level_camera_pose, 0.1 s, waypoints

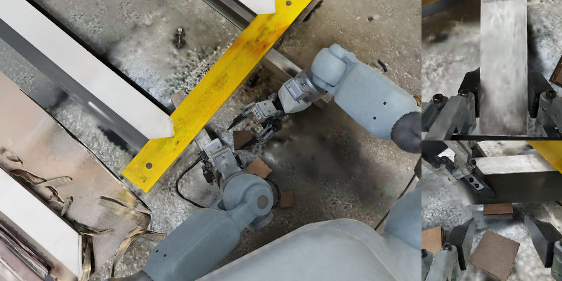R 64 1273 248, -71 57 -42, -50 0 86, 54. L 4 1291 202, -24 88 41, 86 0 50, 33. Camera 1331, 0 98 19, 100 0 0
R516818312429557458450500586054 L501823300476588541586500550033

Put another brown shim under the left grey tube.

R518815313429557458449500586054 L501823301476588541586500550000
